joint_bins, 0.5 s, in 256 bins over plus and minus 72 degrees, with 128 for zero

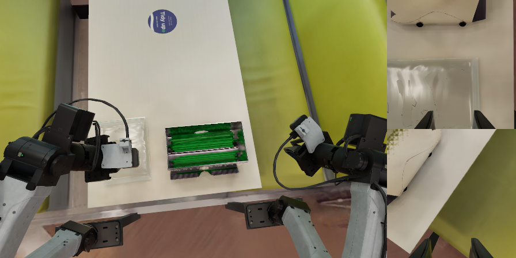R joints -22 56 65 -82 -25 -54, 186 -311 211, 40 30 -87, 58 -81 -1, 26. L joints -24 75 77 -79 22 63, 197 153 213, 4 -43 -90, -100 -1 -4, 26. Camera 89 4 833, 27 -8 -96, -11 -99 5

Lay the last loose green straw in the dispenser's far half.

128 128 128 128 128 128 68 129 129 129 127 129 129 67
